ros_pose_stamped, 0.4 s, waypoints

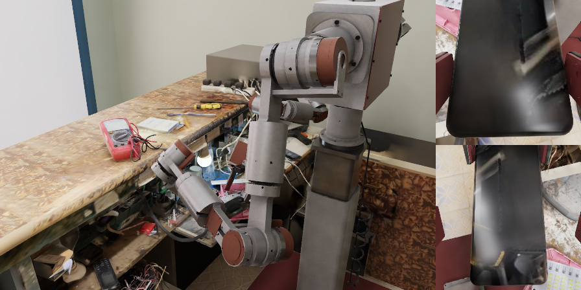R 250 211 159, 13 55 -82, 97 -24 -1, 84. L 270 295 116, -17 -65 -74, -97 24 1, 67. Camera -296 1150 824, 50 -76 -42, -83 -55 0
right_pose: {position: {x: 0.2501, y: 0.2110, z: 0.1588}, orientation: {x: -0.753, y: -0.587, z: -0.234, w: 0.186}}
right_gripper: {position: 0.0837}
left_pose: {position: {x: 0.2698, y: 0.2949, z: 0.1164}, orientation: {x: 0.577, y: -0.733, z: 0.219, w: 0.285}}
left_gripper: {position: 0.0669}

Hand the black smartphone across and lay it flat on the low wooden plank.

right_pose: {position: {x: 0.2474, y: 0.2107, z: 0.1544}, orientation: {x: -0.754, y: -0.586, z: -0.231, w: 0.186}}
right_gripper: {position: 0.0840}
left_pose: {position: {x: 0.2751, y: 0.3107, z: 0.1120}, orientation: {x: 0.598, y: -0.718, z: 0.222, w: 0.280}}
left_gripper: {position: 0.0543}
